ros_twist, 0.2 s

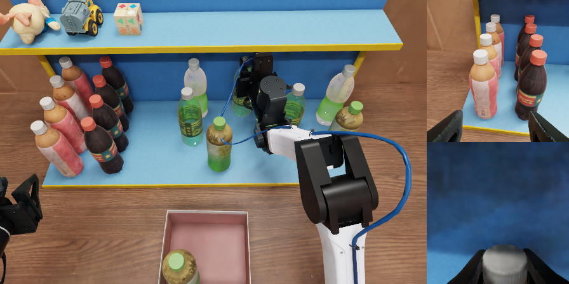R 644 -118 215, 98 20 7, 20 -98 0, 29. L 261 331 276, 95 9 -29, 10 -100 0, 50. Camera 24 -21 741, 56 0 -83, -2 -100 -1

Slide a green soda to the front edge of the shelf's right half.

right_twist: {linear: {x: -0.063, y: 0.000, z: -0.009}, angular: {x: 0.00, y: 0.01, z: -0.02}}
right_gripper: {position: 0.000}
left_twist: {linear: {x: 0.000, y: 0.000, z: 0.000}, angular: {x: 0.00, y: 0.00, z: 0.00}}
left_gripper: {position: 0.051}
